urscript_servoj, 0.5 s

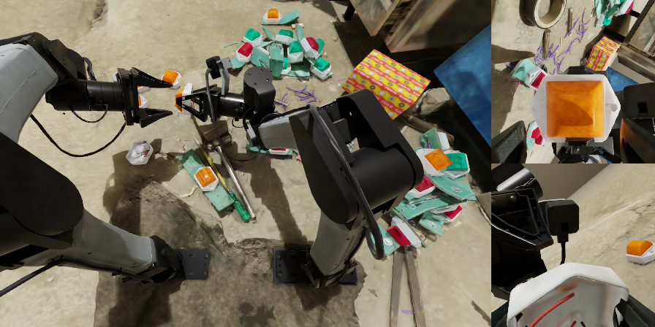R joints 25 116 57 59 -56 36, 380 142 187, 16 99 1, 80 -12 -58, 56. L joints 24 104 85 -72 62 -24, 365 186 200, 36 -81 -46, 56 -21 80, 63. Camera 62 -2 563, 37 0 -93, 1 -100 1
servoj([0.4326, 2.0258, 1.0024, 1.0380, -0.9847, 0.6324]) # right
rq_move(109) # right
servoj([0.4231, 1.8202, 1.4824, -1.2504, 1.0873, -0.4273]) # left
rq_move(90) # left

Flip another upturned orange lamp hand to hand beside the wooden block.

rq_move(214) # right
servoj([0.3701, 1.8411, 1.4897, -1.1980, 1.0792, -0.4753]) # left
rq_move(88) # left
